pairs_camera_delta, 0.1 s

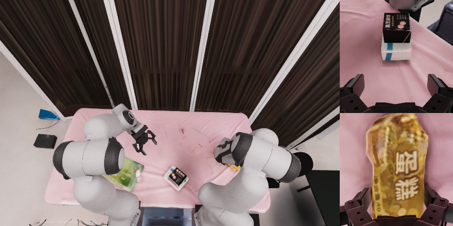R 391 318 1269, -1 58 82, 65 -62 44, 71. L -118 221 1136, 56 78 27, -65 62 -44, 85. Camera 1232, 1 -57 -82

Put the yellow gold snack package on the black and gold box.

R: position x=-1 y=+0 z=+0 rotation rx=+0.0 ry=-0.1 rz=+0.0 grip=+14 | L: position x=+0 y=+0 z=+0 grip=+1
